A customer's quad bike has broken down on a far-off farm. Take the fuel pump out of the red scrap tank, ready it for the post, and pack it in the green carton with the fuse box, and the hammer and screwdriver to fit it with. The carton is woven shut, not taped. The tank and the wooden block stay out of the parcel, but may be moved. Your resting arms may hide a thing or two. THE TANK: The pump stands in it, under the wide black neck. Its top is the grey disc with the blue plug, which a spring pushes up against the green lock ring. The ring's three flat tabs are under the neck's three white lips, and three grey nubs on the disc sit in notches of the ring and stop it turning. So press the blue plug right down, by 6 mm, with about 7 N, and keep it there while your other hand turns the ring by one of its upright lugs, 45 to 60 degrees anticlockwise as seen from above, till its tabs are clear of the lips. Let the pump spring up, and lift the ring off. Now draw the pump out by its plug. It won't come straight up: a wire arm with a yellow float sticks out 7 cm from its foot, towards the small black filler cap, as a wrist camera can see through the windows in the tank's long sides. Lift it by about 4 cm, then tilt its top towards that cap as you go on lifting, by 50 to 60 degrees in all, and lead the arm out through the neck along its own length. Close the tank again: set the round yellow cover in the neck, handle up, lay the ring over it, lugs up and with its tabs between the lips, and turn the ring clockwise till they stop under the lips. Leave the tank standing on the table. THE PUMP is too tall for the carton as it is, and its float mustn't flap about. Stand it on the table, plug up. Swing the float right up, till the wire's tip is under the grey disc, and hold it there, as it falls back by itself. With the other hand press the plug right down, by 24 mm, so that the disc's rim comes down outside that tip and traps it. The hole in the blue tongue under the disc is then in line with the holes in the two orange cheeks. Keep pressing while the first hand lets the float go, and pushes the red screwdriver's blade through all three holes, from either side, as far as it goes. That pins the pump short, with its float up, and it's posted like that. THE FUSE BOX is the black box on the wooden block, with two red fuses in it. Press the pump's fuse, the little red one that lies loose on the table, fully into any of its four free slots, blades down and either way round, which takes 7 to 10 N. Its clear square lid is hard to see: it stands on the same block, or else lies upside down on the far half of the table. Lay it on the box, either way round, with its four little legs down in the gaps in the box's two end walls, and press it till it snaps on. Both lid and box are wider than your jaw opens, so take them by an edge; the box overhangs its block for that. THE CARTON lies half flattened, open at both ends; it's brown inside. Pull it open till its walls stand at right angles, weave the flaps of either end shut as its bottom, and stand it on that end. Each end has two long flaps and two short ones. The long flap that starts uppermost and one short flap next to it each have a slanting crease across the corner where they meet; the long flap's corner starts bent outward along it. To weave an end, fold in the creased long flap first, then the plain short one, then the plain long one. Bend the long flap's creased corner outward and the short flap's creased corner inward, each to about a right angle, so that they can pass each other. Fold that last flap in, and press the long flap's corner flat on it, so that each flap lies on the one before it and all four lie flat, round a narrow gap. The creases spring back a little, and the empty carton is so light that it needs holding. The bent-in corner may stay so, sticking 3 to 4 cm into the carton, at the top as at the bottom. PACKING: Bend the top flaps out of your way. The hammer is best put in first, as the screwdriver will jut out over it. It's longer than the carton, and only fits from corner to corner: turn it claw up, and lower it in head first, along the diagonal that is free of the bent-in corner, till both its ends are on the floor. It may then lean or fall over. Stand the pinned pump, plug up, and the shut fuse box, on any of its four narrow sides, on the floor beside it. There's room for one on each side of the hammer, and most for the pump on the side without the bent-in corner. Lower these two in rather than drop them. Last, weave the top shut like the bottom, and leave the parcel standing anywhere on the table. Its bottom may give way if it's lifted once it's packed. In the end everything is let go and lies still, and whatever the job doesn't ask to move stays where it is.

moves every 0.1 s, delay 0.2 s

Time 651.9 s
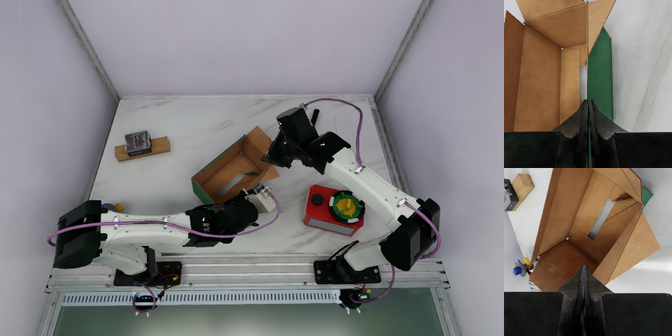C559 R509683368461573557577559477000 L496700347542539582559556442002

L497510503499497501498
L497510503499497500498
L497510503499497500498
L497510503499497500498
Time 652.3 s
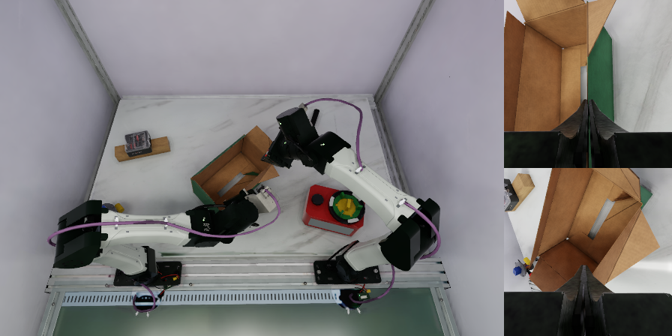C559 R509683368461573557577559477000 L496700347542539582559557443002

L497510503498497500498
L498510503498497500498
L497510503498497500498
L498510503498497500498
L498510503498497500498
L498510502498497500498
L498510503498497500498
L497510503498497500498
L498510503498497500498
L498510503498497500498
L498510503498497500498
L497510503498497500498
L498510502498497500498
L498510502498497500498
L498510502498497500498
L498510502498497500498
L498510502498497500498
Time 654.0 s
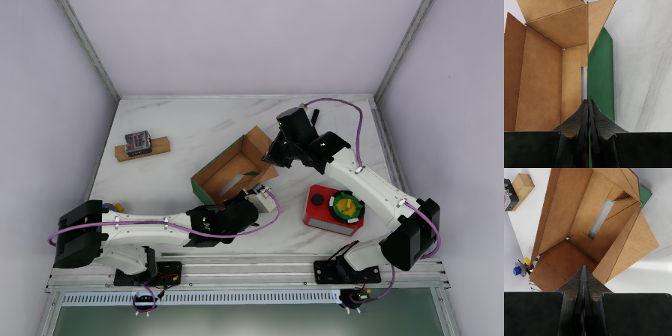C559 R509683368461573557577559477000 L496700348541539582559557443002

L498509501498498500498
L497509501497498500498
L497509500497498500498
L498509500497498500498
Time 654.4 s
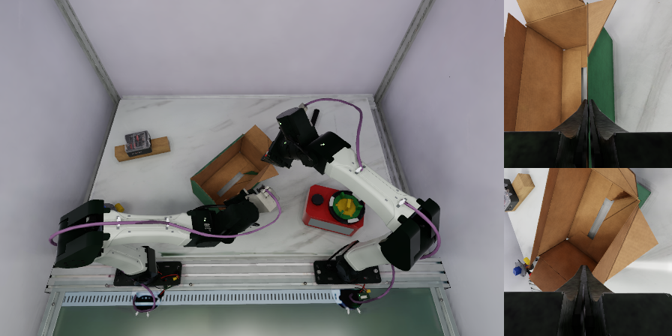C559 R509683368461573557577559477000 L496700348541538583560558444002

L495508503496499498498
L493506505494499496498
L493506505494499496498
L492505504493501495498
L494505502493502495498
L494504501493502495498
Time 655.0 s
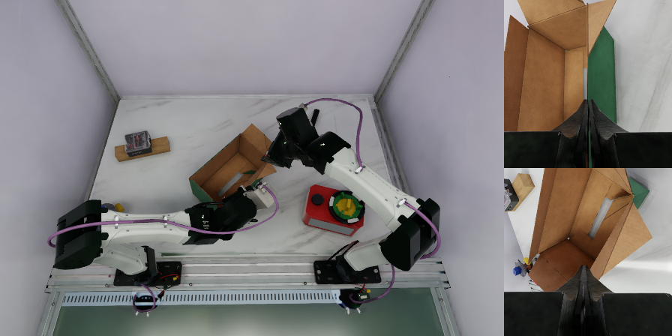C559 R509683368461573557577559477000 L495700350540538583562556445002

L494504501493502494498
L495503501492503494498
L495502501492503494498
L497503499493502495498
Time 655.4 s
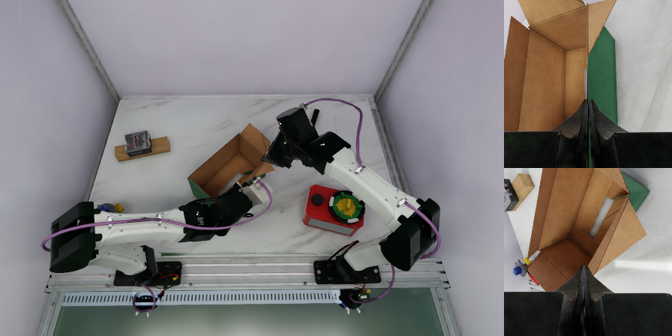C559 R509683368461573557577559477000 L493699352542539582564551443002

L499504497495502497498
L499504496496502498498
L499504496496501498498
L499504497497501498498
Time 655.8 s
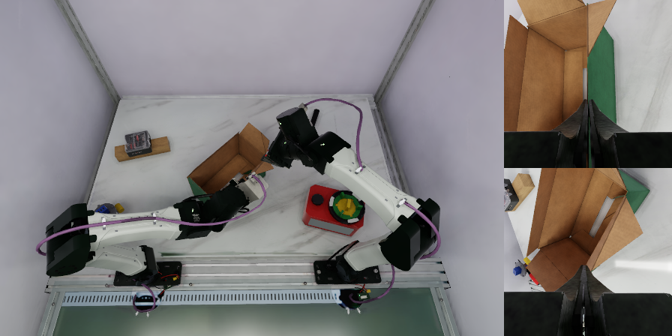C559 R509683368461573557577559477000 L492699353544540580565548441002

L499504497497501499498
L499504497497501498498
L499504497497501498498
L499504497497501499498
L499504497497501499498
L499504497497501499498
L499504497497501499498
L499504497497501499498
L499504497497501499498
L499504497497501499498
L499504497497501499498
